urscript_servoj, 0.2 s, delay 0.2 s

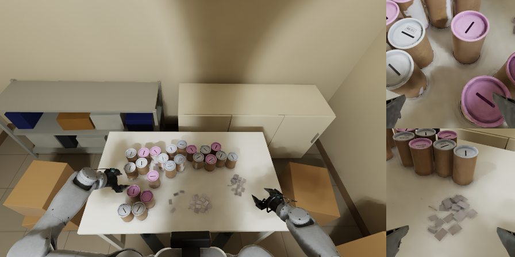R joints -14 21 -20 -112 69 0 19, 362 -384 181, 75 34 -57, 42 -91 2, 82. L joints 154 7 -136 -92 -53 19 -44, 437 352 178, 40 -43 -81, -78 -62 -6, 83. Camera -50 16 1208, 64 -4 -77, -2 -100 3
servoj([-0.2461, 0.3735, -0.3475, -1.9585, 1.2046, -0.0054, 0.3238]) # right
rq_move(1) # right
servoj([2.6876, 0.1204, -2.3674, -1.5971, -0.9180, 0.3364, -0.7647]) # left
rq_move(0) # left

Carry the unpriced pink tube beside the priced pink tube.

servoj([2.7312, 0.3570, -2.3747, -1.5475, -0.9726, 0.3881, -0.7644]) # left
